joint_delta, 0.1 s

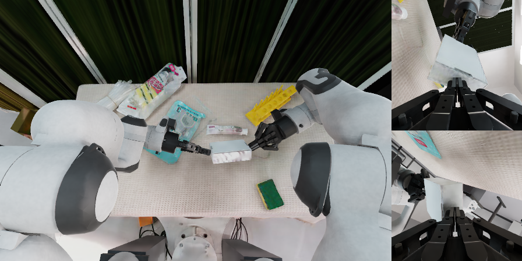R joints 5 38 -25 -107 51 71 -65, 445 -198 153, -48 83 -30, -59 -55 -59, 1. L joints -5 29 2 -131 -81 92 37, 418 -23 147, -20 -98 -10, -23 -5 97, 1. Camera 194 11 884, 38 0 -92, 4 -100 1

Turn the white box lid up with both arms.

R487500506476552480567499 L506512491513478476435499
